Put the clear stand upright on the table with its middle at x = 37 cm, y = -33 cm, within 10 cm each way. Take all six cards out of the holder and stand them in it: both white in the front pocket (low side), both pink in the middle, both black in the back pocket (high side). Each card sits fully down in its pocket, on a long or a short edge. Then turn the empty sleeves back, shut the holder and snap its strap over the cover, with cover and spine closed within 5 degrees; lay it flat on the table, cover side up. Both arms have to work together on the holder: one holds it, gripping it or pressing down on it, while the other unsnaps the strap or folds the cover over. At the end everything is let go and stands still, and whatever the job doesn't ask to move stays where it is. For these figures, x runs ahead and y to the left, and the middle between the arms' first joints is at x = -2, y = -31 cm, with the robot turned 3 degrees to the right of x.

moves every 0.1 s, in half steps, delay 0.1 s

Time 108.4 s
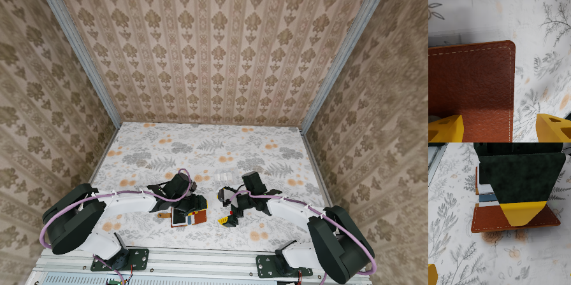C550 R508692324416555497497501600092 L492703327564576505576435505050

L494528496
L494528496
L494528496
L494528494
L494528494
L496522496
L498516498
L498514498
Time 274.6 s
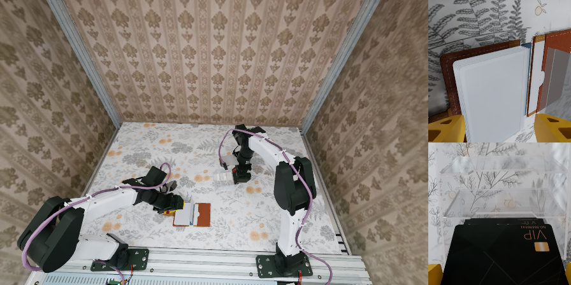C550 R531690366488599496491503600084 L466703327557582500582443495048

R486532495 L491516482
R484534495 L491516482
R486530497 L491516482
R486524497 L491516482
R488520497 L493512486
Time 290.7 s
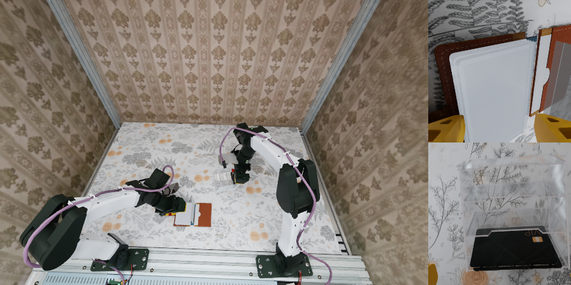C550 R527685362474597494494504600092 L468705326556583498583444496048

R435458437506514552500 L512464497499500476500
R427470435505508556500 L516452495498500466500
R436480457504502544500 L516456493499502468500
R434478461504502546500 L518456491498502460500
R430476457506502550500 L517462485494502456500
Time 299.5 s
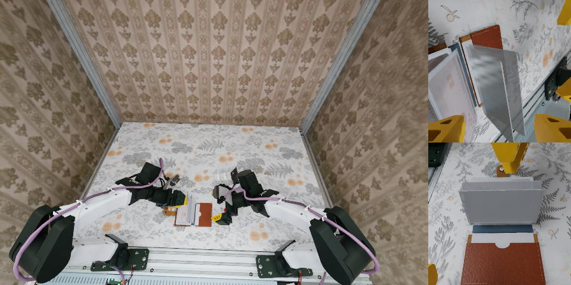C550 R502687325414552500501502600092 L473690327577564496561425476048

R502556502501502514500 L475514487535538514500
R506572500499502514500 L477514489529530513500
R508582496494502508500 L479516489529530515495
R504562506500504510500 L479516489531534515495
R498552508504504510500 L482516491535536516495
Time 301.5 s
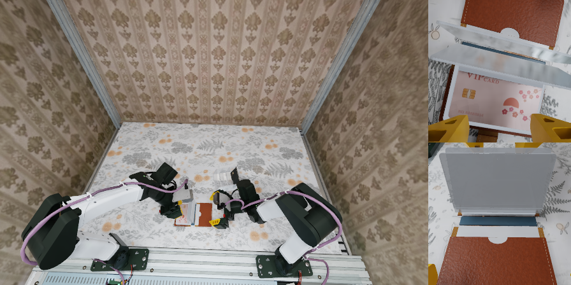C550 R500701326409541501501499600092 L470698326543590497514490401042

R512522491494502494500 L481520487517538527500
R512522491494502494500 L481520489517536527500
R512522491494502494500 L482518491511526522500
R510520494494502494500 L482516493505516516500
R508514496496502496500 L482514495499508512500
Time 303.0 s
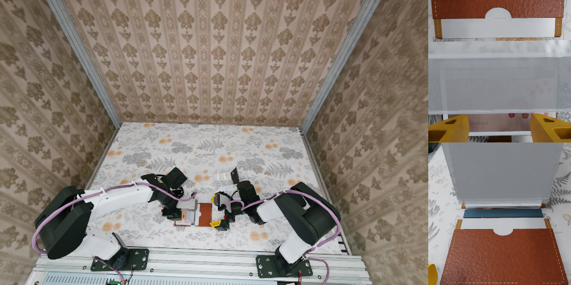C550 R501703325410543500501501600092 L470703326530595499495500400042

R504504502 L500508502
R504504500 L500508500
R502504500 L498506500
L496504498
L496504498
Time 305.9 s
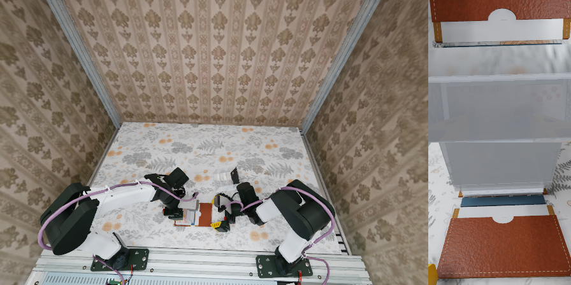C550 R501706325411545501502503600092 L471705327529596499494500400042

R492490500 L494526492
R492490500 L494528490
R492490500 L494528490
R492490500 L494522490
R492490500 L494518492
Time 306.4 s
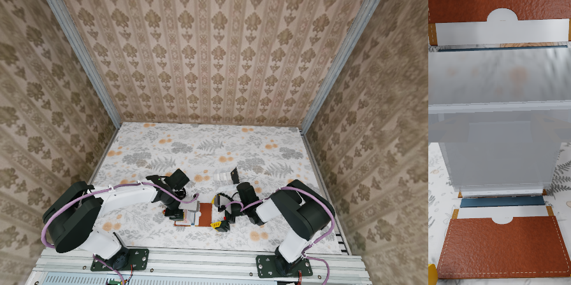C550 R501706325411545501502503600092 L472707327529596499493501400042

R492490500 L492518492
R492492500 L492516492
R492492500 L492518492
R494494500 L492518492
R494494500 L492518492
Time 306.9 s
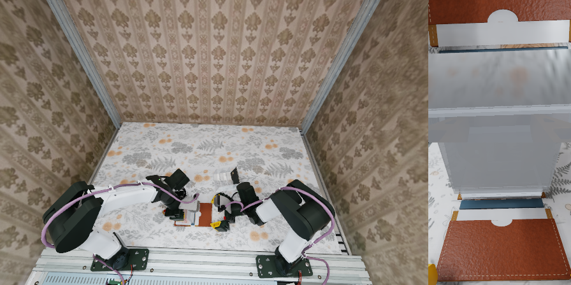C550 R501706325410544501502502600092 L472707327530596499493501400042

R494494500 L492516492
R494494498 L492516492
R494494500 L492516492
R494494500 L492516492
R494494500 L492516492
R494494500 L490516490
R494494500 L488516491
R496494500 L488516491
R496494502 L488516491
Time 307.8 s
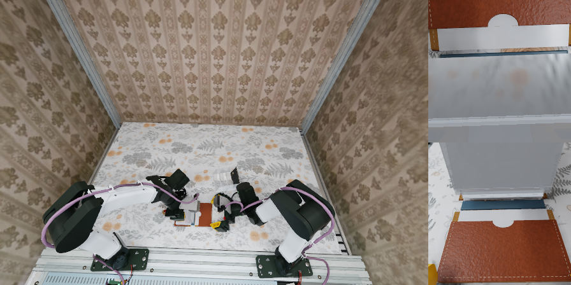C550 R501706325410544501502502600092 L473707327531595499493501400042

R496496502 L488516491
R496496502 L488516491
R498496502 L496516490
R498496502 L504516490
R498496502 L510516490
R498496504 L518514489
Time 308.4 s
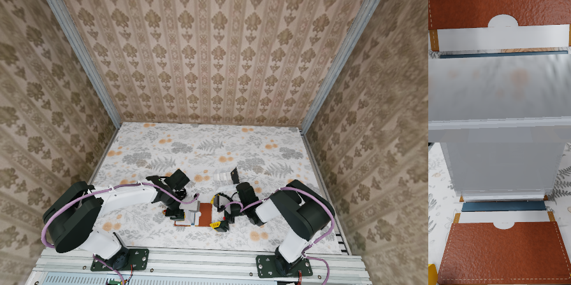C550 R501705325410544501502502600092 L473707327531595499493502400042

R498496502 L522514491496496502500
R498496502 L520516491494496502500
R498496502 L518516493494496502500
R498496502 L518514493494496502500
R498496502 L520514493496496502500
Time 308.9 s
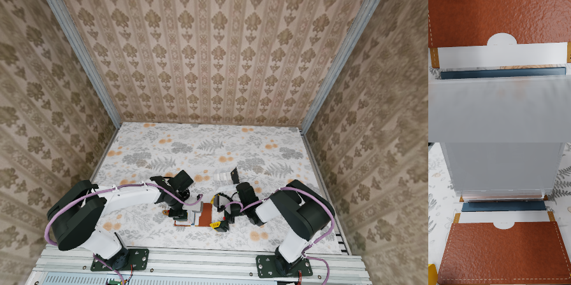C550 R500705325410544501502502600092 L476707327530595499492502400042

R498496502 L520514491496496502500
R498498502 L514514491496496502500
R498498504 L510514494496496502500
R498498504 L506514494494498502500
R500496504 L506514494494498502500
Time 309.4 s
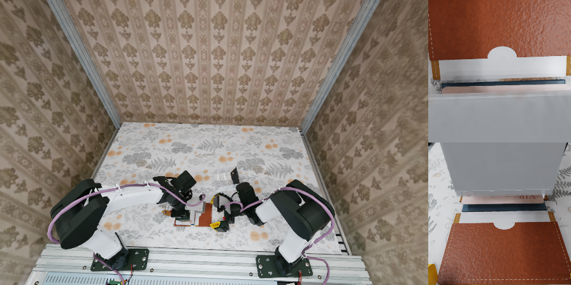C550 R500705324410544501502502600092 L478707326530595500493502400042

R500496504 L506514494
R498496504 L506514494
R498498504 L506514494
R500498504 L506514494
R498496504 L506514494
R500498504 L506514494
R498496504 L506514494
R498496504 L506514494
R500496504 L506514494
R500498504 L510514494
R498498504 L514514493
R500498504 L512514493
R498496504 L510514494
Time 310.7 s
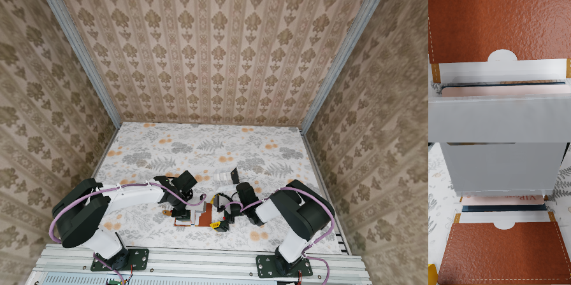C550 R500705324410544501502502600092 L479707327530595499493502400042

R500498504 L506512494495498488500
R500498504 L506510494495498472500
R500498504 L504510492494498458500
R498496504 L506508490494500450500
R488498503 L506508490494504450500
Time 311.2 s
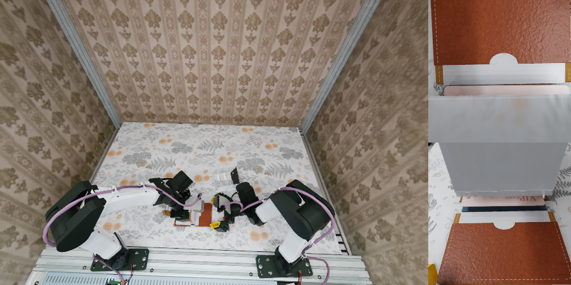C550 R500705324410544501502502600092 L479707327542591500495502400042

R476498503 L506506490494506452500
R468500505 L506506490494506452500
R464502510 L504504490496506452500
R469504513 L501504488496506456500
R471504513 L497504486496504462500
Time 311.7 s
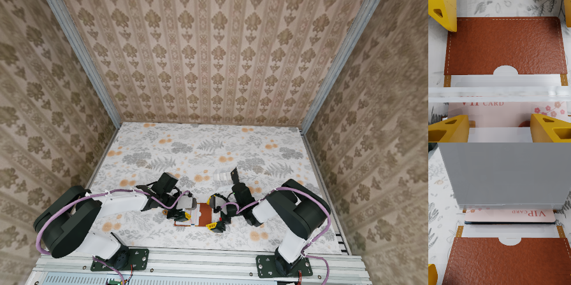C550 R495705323410543499500502600092 L480707327571571498496501400042

R475502513 L497504486497504468500
R485504513 L497504486495504478500
R484504511 L497504486493504488500
R484504511 L497506486494504496500
R480504509 L495506486494502498500
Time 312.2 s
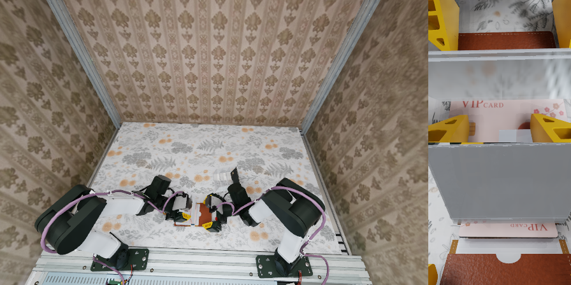C550 R492705324410543499500502600092 L480706327579561498495503400042

R480504511 L495506486494502498500
R486504511 L495506486494502498500
R490504510 L495506486494502498500
R494504508 L495506486494502500500
R496504508 L493506488494502500500
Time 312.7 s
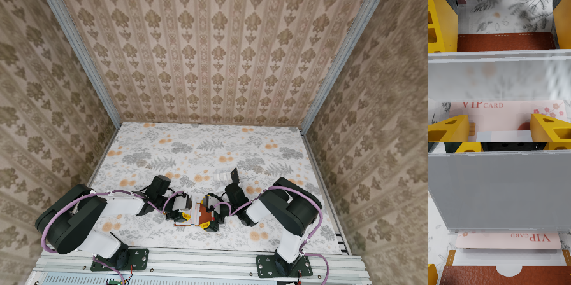C550 R490705324410543500501502600092 L480706327580560498495503400042

R496504508 L493506488494502500500
R496504508 L493506488494502500500
R496504508 L495506486494502500500
R496504508 L495506486494502500500
R496506508 L495506486494502500500
R496504508 L493506488494502500500
R496504506 L493506488494502500500
R498502506 L495506486494502500500
R498502506 L495506486494502500500
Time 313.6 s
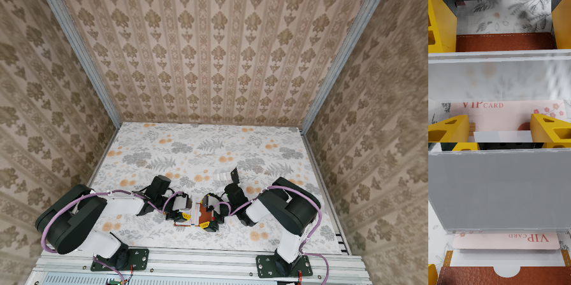C550 R490706325410544500501502600092 L480706327580560498495503400042

R498502504 L495506488494502500500
R498502504 L495506488494502500500
R498502504 L495506488494502500500
R498502504 L495506488494502500500
R498502504 L495506488494502500500
R498502504 L495506488494502500500
R498502504 L495506488494502500500
L494506490
L496506492
L496506492
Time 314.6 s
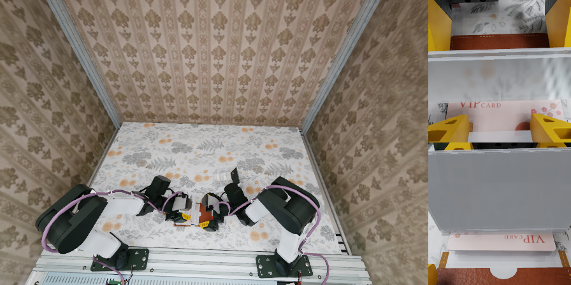C550 R489706325410544501502501600092 L480706326580559496494502400042

L496506494
L496506494
L496506494
L496506494
L496506494
L496506494
L496504496
L498504496
L498504496
L498504496
L496504496
L498504496
L498504496
L498504496
L496504498
L496504498
R490502498 L498504496
R480504497 L498504496
R480504497 L498504496
R480504497 L496504498
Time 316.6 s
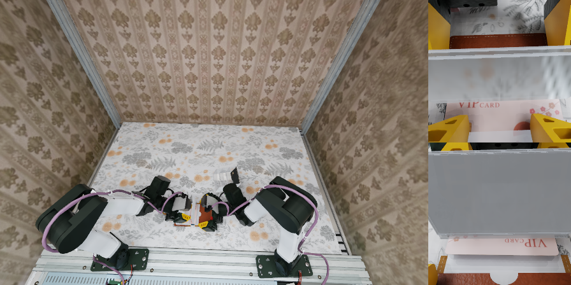C550 R487707325410544500501502600092 L480706326581559496494502400042

R484502499 L496504498
R482502499 L496504498
R486500501 L498504496
R486500503 L498504496
R484502503 L498504496
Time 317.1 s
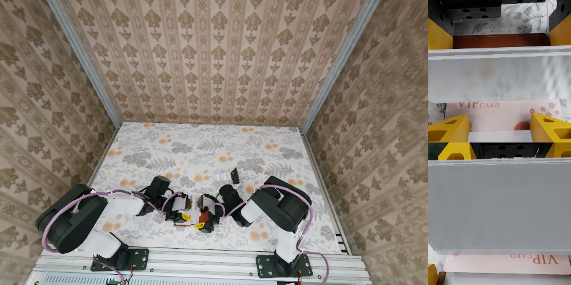C550 R485707324410544500501501600092 L480706326581559496494502400042

R484502501 L496504498
R490500498 L496504498
R496500498 L496504498
L498504496
L498504496
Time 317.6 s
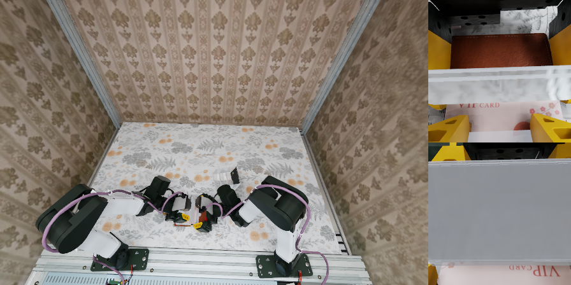C550 R483707325410544501501501600092 L480706326581559496494502400042

L498504498
L496504498
L496504498
L498504496
L498504496
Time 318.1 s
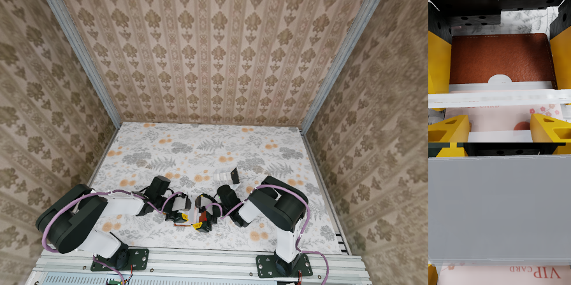C550 R482707325410544501502501600092 L480706326581559496494502400042

L498504498
L496504498
L496504498
L498504496
L498504498
L498504498
L496504498
L498504498
L498504498
L498504498
L498504498
L496504498
L498504498
L498504498
L498504496
L498504498
L496504498
L496504498
L498504498
L498504498
L498504498
L496504498
L496504498
L498504498
R500502500500500500495 L498498498
R500502500500500500495 L498492498
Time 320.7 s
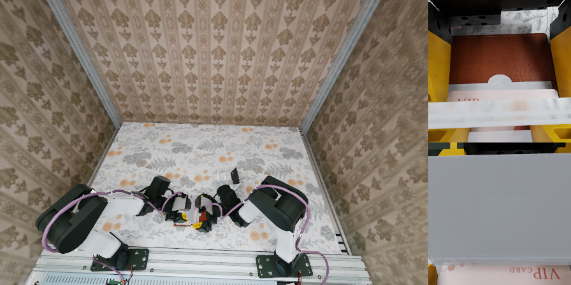C550 R482707325410543501502501600092 L480706326581559496494502400042

R500500500500500500495 L498490498
R500500500500500500495 L498484498
R500498500500500500495 L498480498
R500498498500500500495 L498478500
R500498498500500500495 L500480504
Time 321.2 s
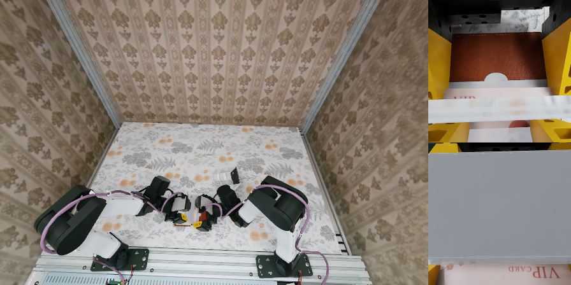C550 R482707325410544501502501600085 L479706325580560495494500400042

R500498498500500500495 L502480508
R500498498500500500508 L504480510
L504478510
L504478510
L506480510
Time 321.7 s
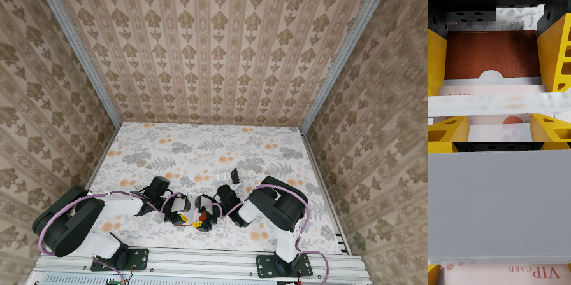C550 R482707325410544501502501600085 L479706324579561494493499400042

L507480514506498498500
L509480514506498496500
L509480516506498496500
L509480516506498496500
L509480516506498496500
L509480516506498496500
L509480516506498496500
L509480516506498496500
L509480516506498496500
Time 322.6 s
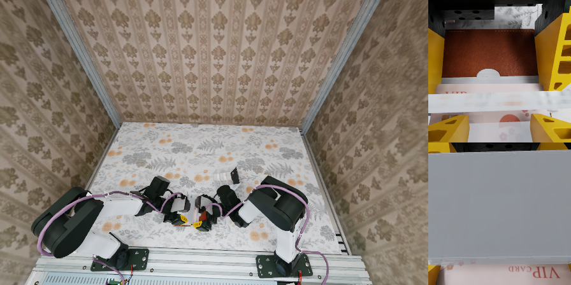C550 R482707325410544502502501600085 L479706323579561493493498400042

L509480516508498496500
L509482516508498496500
L509484516508498496500
L509484518508498496500
L511484518510498496500
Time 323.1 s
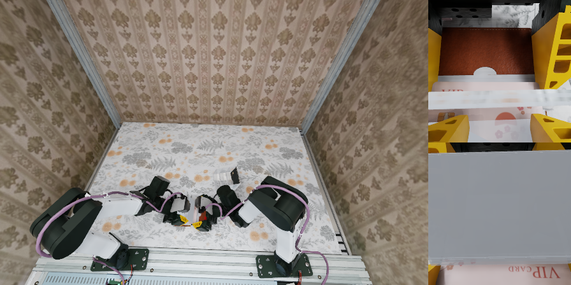C550 R482707325410544502502501600085 L478706323578562492493496400042

R512498495 L511476518510498494500
R524498491 L511470520510498494500
R538496490 L509470520510498494500
R546496494 L513472521510498494500
R552496498 L513474523512498493500
R554496502 L515476523512498493500
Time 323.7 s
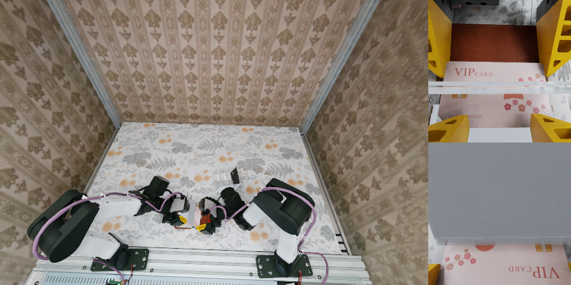C550 R489707322411545502503502600085 L478705322578563492494494400042

R556492501 L501462524514498491500
R558490503 L489448527514500491500
R554472506502494504500 L485444527504492494500
R546456508502494504500 L489450523494486496500
R536434508502494504500 L490462510482480499500
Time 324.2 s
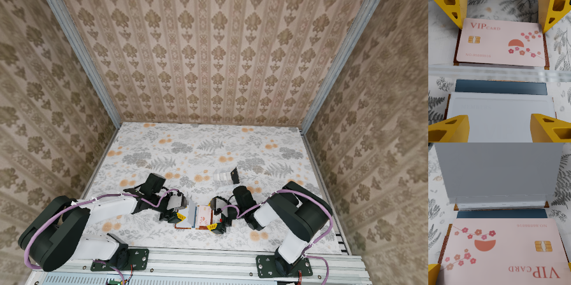C550 R498705322410544503504501600085 L475701324577564495498494400042

R530426507498494500500 L488468509474474501500
R520446505496494498500 L495470512482478499500
R519448515494494496500 L497470518480476499500
R523450519492496494500 L495472518478472501500
R530450539495496480500 L493470522474466503505
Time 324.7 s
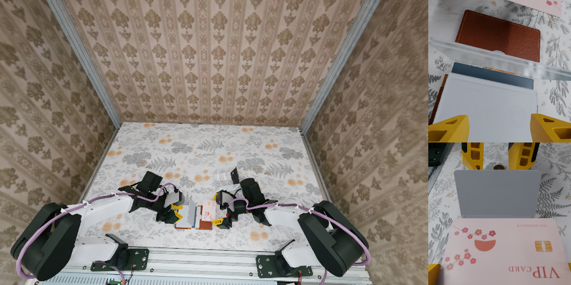C550 R504692324411545502502501600085 L471699323575566493514475404042

R532450553498494466500 L493470522472464505505
R537466558498492454500 L495474522470462505505
R547490556495494444500 L495478522470462507500
R556516550489496436500 L495480520470462507500
R560522549487496435500 L495478524470460507500
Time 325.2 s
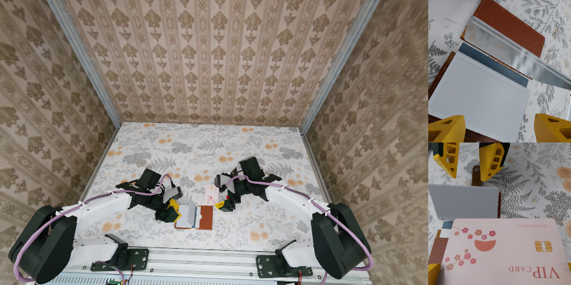C550 R506681336420560502499495600085 L469698323571570493533457416048

R562516553489496434500 L497480524472458507500
R565510557491496436500 L497482524474456507500
R569514557493496436500 L499486524476456509500
R575518557491496436500 L501484524478456509500
R581522560491496434500 L505484526478456509500
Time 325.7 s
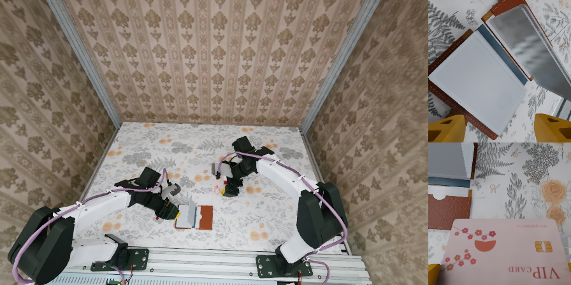C550 R512679348446584501495496600085 L466698323567574494556444439048

R583526560491498436500 L507484526480456509500
R570524541492498450500 L509484526488468505500
R568522533490498454500 L509488526490470504500
R563520531490498456500 L509488526490470504500
R556516536492500460500 L511490526492472504500
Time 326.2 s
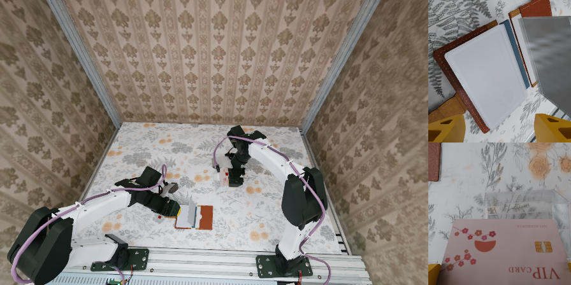C550 R520681358472596500492497600085 L465698323562579495572441463048

R547518526493500470500 L513492525488470505500
R541518516491500480500 L513496525484466507500
R531518513491500486500 L513500525482464507500
R525516517492502490500 L513506523482464509500
R523516515492502492500 L513510523490474504500
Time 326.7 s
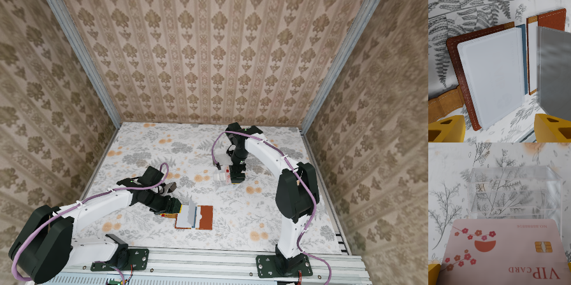C550 R523682362484599500490498600085 L465699323557582495581443489048

R521516515492502492500 L513510523498484502500
R521516513492502492500 L515512525504492500500
R521514513494502492500 L515512523508496498500
R521516513494502492500 L515508525510498496500
R519516513494502494500 L515504525512498495500
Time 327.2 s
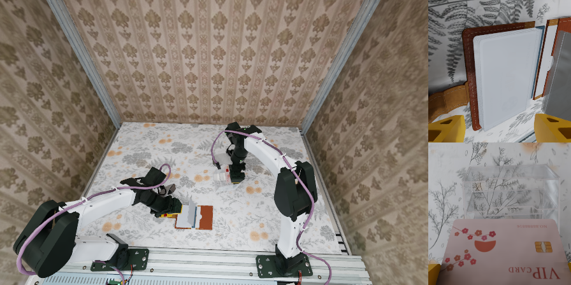C550 R523682363485599500490499600085 L465701322555583493583445498048

R517516515492502494500 L513504523512500495500
R517518517492502494500 L513504521512500495500
R517518517492502494500 L513504521512500495500
R517518515492502494500 L513504521510500498500
R519514513494502494500 L511506520510500498500
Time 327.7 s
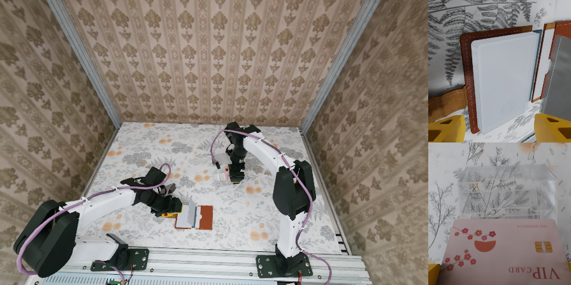C550 R523683364485599500490499600085 L465701323555583494583445498048

R519514513494502494500 L511506520510500498500
R519514511494502494500 L511504520512500495500
R519514511494502494500 L511504520510500496500
R519514511494502494500 L511504520510500496500
R519514511494502494500 L511504520510500496500
R519514511494502494500 L511504520510500496500
R518512507494502494500 L513504519510500496500
